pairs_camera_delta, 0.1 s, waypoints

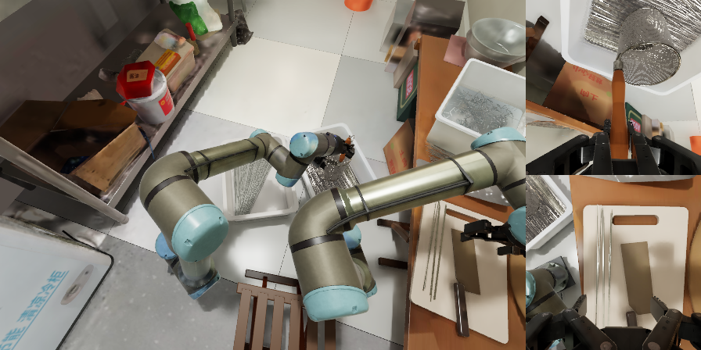R 586 189 641, 0 46 89, 91 36 -19, 87. L 328 -116 915, 70 -9 71, -59 -64 49, 23. Camera 1101, 0 -46 -89

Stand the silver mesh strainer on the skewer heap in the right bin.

R: position x=+0 y=+0 z=+0 rotation rx=+0.0 ry=-0.1 rz=+0.1 grip=+1 | L: position x=-1 y=+3 z=+5 rotation rx=+0.0 ry=+0.0 rz=-0.1 grip=-23
